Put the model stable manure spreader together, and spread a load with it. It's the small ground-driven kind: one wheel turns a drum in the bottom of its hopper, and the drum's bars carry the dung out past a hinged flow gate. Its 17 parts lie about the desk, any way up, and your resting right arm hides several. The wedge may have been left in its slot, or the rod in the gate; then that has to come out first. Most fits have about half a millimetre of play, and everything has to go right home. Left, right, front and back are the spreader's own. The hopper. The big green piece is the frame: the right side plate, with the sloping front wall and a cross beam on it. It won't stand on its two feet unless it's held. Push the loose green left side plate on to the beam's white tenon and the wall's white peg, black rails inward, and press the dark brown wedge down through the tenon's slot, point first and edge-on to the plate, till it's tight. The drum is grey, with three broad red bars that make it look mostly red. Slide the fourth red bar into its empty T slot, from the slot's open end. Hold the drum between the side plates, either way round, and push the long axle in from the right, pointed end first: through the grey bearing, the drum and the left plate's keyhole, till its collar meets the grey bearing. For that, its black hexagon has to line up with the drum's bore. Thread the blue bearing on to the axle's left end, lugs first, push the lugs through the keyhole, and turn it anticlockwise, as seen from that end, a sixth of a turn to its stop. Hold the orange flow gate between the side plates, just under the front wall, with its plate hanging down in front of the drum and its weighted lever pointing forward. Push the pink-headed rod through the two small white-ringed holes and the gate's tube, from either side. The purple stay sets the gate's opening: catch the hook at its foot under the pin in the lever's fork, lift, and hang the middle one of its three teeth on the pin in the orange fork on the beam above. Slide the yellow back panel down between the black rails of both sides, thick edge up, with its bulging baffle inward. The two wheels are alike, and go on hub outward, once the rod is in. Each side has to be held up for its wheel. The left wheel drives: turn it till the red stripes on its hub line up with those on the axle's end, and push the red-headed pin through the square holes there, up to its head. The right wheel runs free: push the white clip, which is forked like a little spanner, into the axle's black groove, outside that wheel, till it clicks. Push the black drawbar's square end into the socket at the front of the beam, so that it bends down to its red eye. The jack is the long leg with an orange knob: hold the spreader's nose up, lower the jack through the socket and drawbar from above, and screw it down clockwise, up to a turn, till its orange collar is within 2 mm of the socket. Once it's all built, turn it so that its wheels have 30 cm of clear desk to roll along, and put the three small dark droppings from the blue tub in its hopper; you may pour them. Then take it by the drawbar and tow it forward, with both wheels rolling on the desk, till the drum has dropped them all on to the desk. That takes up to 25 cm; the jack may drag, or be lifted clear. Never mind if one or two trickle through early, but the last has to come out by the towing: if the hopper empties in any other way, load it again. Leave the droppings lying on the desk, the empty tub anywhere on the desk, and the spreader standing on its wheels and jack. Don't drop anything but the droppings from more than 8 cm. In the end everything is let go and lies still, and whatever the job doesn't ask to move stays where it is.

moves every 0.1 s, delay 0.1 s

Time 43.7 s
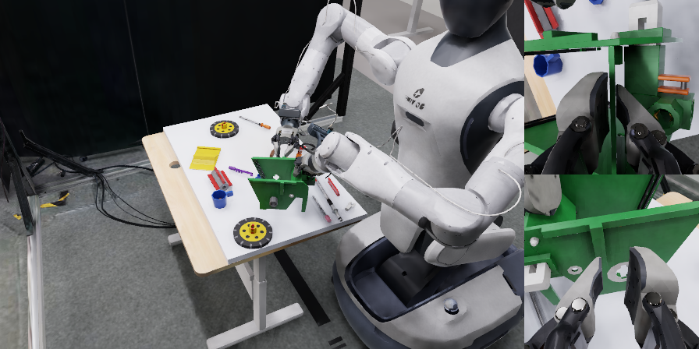C539 R518701518474523406404503527017e569624612 L531702503463572558587549494004e604657404

R480492522506510498500 L493518518496500501498
R477490525506512497500 L494524512496500501498
R479491522506510498500 L497524509497500499498
R479491522506510498500 L499519505
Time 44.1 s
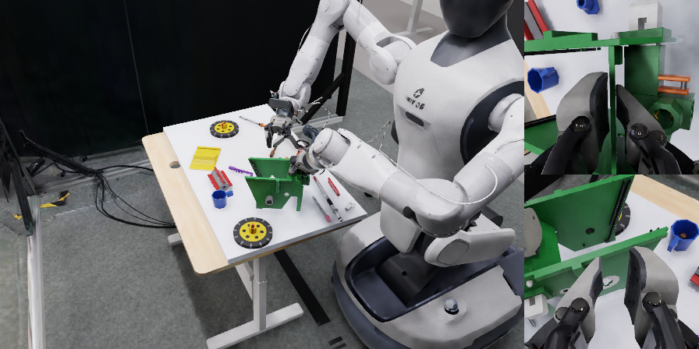C539 R509697528462531413409505542017e569611609 L528710511463575555587549491004e599659412

R477490525506511497500 L499516500
R480490522506510498500 L500514498
R487499522510506497500 L500508498
R492508525513503495500e506484493 L499503499
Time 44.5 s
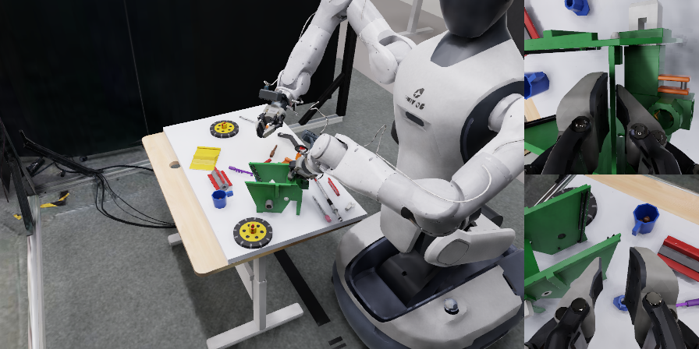C539 R502695537452541423417505555017e571602605 L528715512463576554587549491004e599660415

R497514525515500494500e503487493 L499502499
R502518524516497494500 L499502498
R504520522517495494500 L499502498
R505522521517495493500 L499502498
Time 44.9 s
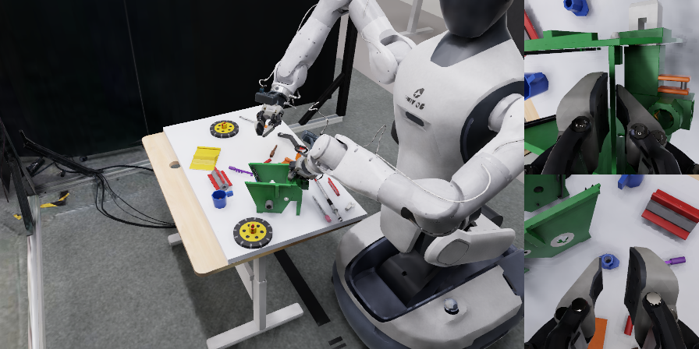C539 R503702547458562433416501554017e571596601 L528715512463575554587549491004e599661415

R505521521516496493505 L500502498
R505521521516496493505 L500501498
R505522521516495493500 L500501498
R505522521516495493500e489501491
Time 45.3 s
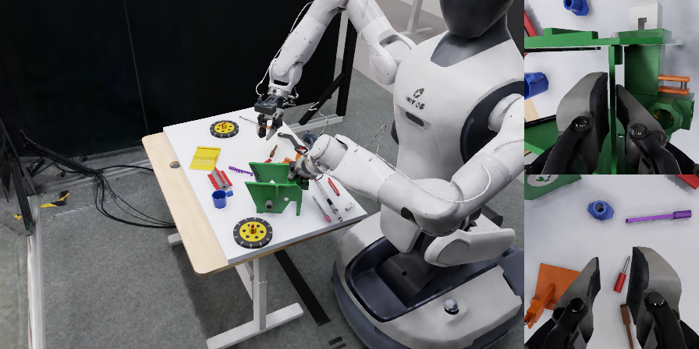C539 R506711556470580448413499549021e567594596 L528715512463576554587549491004e599661415

R505522521517495494500e489503491
R504520520516495494500
R504521520516495493500
R505522520516496493500
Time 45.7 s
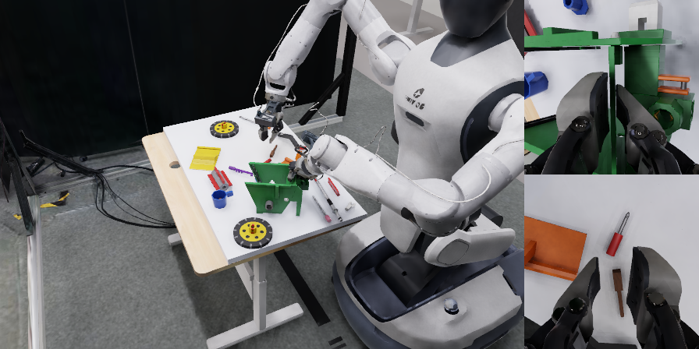C539 R509720565483593467409498542022e562594591 L528716511463576554587549491004e599661415

R505520518515496494500
R504516516513496495500
R502513512510497496500
R500507506505498498500e494506498
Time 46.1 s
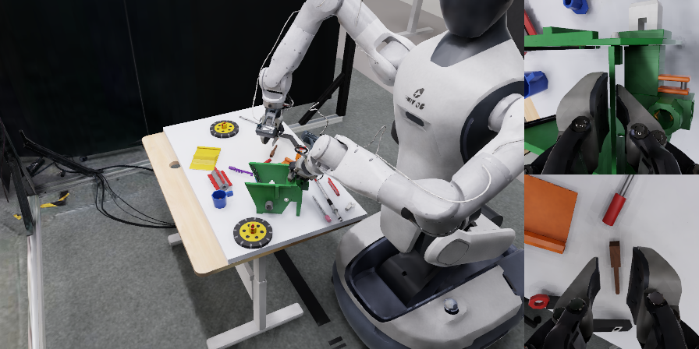C539 R512728572493599485407499537022e555596585 L528716511463576554587549491004e599661415

R499506506505498498500e496505499
R499506506505499498500
R500506505504499498500
R500505505504499499500
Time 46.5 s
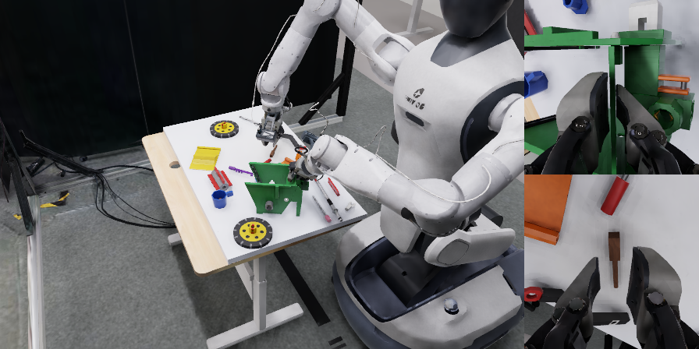C539 R513731575498600493406500534022e553599583 L528716511463576554587549491004e599661415

R499505505504499499500
R499504504504499499500
R499504504504499499500
R499504504503499499500
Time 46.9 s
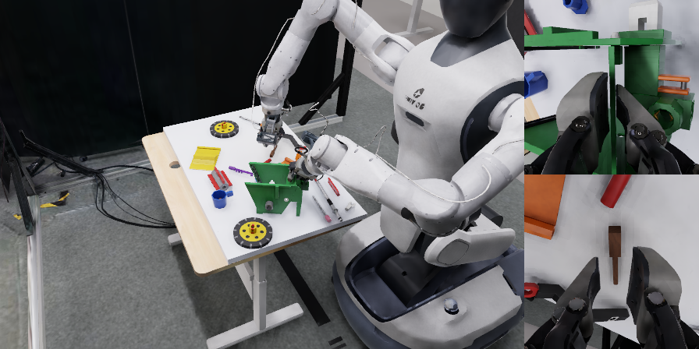C539 R514733577500600498406500533022e551600581 L528716511463576554587549491004e599661415

R498502502
R497500500
R497499500
R498499500
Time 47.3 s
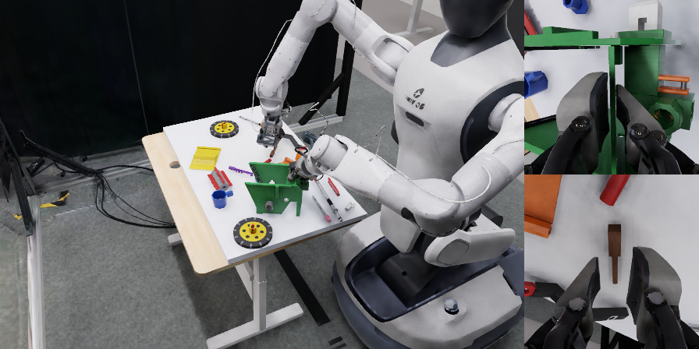C539 R514734577501600500405501533022e550601580 L528716511463576554587549491004e599661415

R498499500
R498499500
R498499500
R498499500
R498499500
R498499500
R498499500
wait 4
R500508500
R500515500
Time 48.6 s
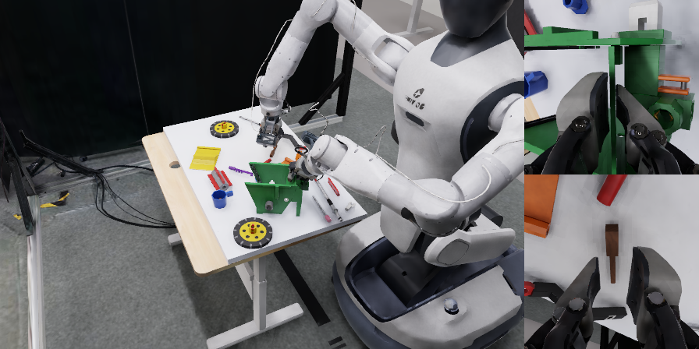C539 R513734577500600500405500532022e550601580 L528716511463576554587549491004e599661415

R502518501
R502515501
R501509500
R501508500
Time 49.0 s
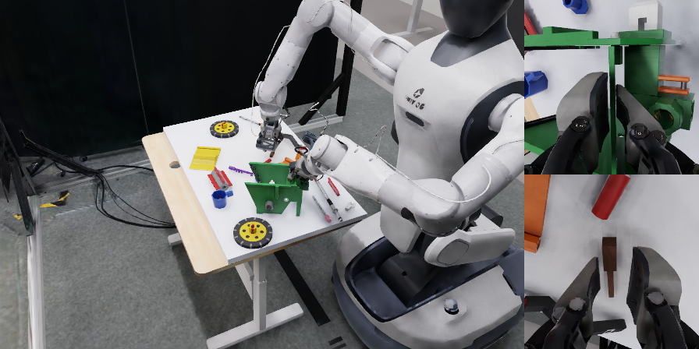C539 R513739578500600500405500532022e548605580 L528716511463576554587549491004e599661415

R501508500
R502509500
R502509500
R502509500e499507506
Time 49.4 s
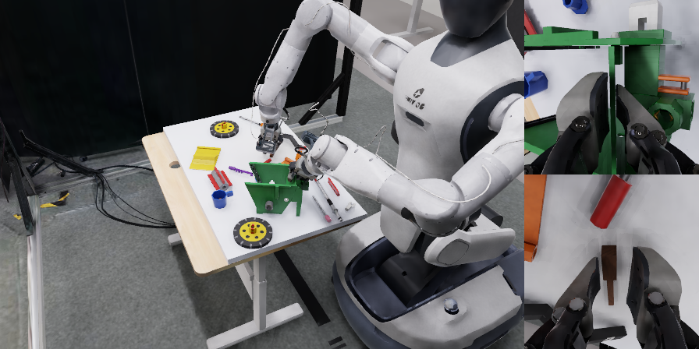C539 R513741578500600500405500532022e547607580 L528716511463576554587549491004e599661415

R502508500e500507506
R501505500500500500479
R501502501500500500479
R501501501500500500490
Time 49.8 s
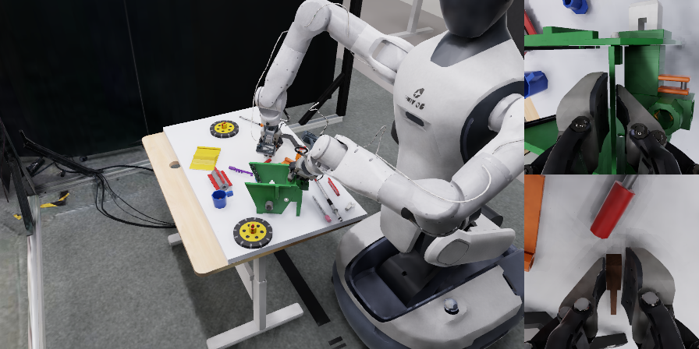C539 R513743577500600500405500532012e546609581 L528716511463576554587549491004e599661415

R501501501500500500490
R501501501500500500490
R501501501
R501501501
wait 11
R502485499499500500490
R502470498498500500490
R502467489491499502490
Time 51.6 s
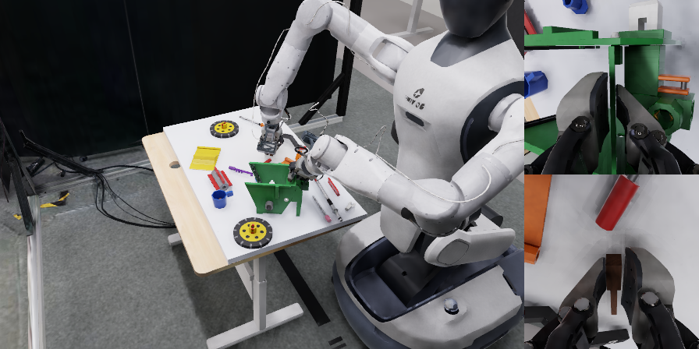C539 R514740577500600499405501532011e548607583 L528716511463576554587549491004e599661415

R505473481484499504490e526483528
R509480478481499504490e527492533
R509482477481499504490
R508483478482499504490
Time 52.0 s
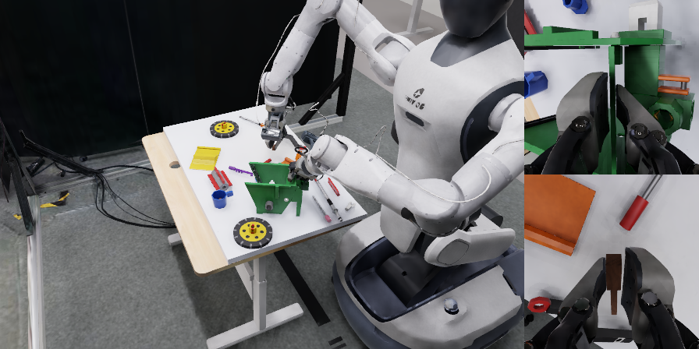C539 R516730570495597477404502529011e557601591 L528716511463576554587549491004e599661415

R509484478482499504490
R509484478481499503490
R509484478481499503490
R508484479482499504490
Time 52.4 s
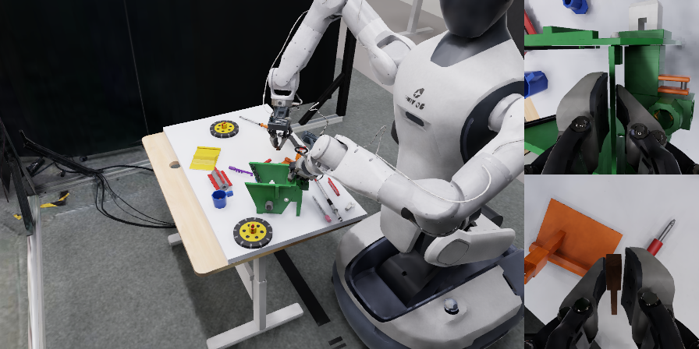C539 R519724560491587452403504526011e565601600 L528716511463576554587549491004e599661415

R509484479482499504490
R509484479482499503490e514512518
R509484479482498503490e513514517
R508483478481498504490
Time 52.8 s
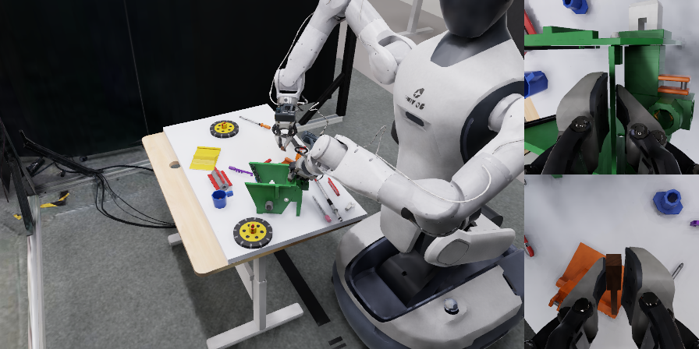C539 R523717551487571431403504522011e570605606 L528716511463576554587549491004e599661415

R508484478482499504490
R508485479482499503490
R509484479482498503490
R508485480482499503490
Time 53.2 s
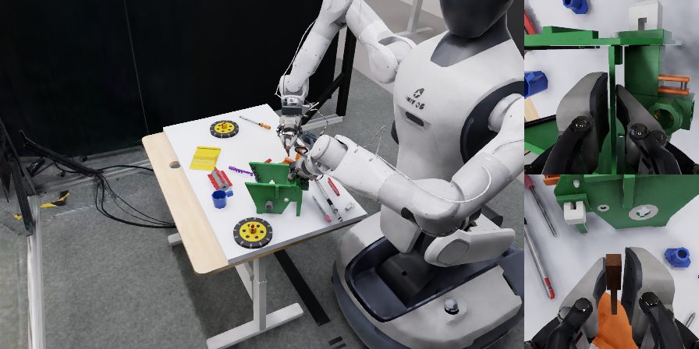C539 R526710541486549414402504518011e573611611 L528716511463576554587549491004e599661415

R507485479482499504490
R508485479482499504490
R508484479482499503490
R508485479482498503490
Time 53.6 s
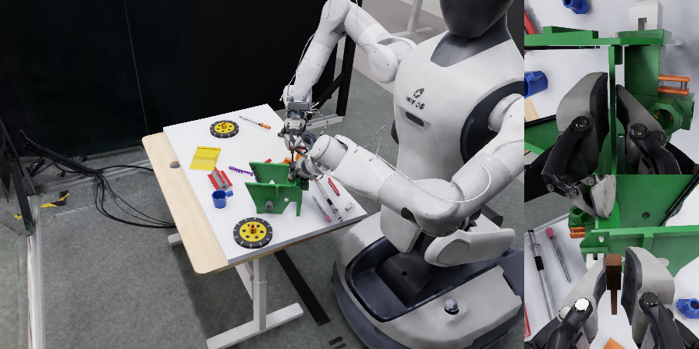C539 R530703531486520403401502515011e573622614 L528716511463576554587549491004e599661415

R507485479482498504490
R504490485487499503490
R502496491492500502490
R500498494494500501490
